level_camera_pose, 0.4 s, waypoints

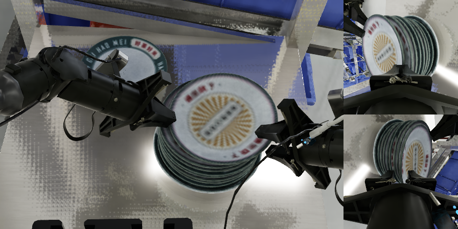R 188 627 390, -58 66 48, -50 -75 43, 30. L 14 630 435, 76 64 12, -63 77 -12, 0. Camera 762, 3 82 57, 100 -4 0
R547657347442566548450425543030 L504657359576564512437577488000

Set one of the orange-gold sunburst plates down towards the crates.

R547657347442566548450425543000 L503660359575566512436575487000
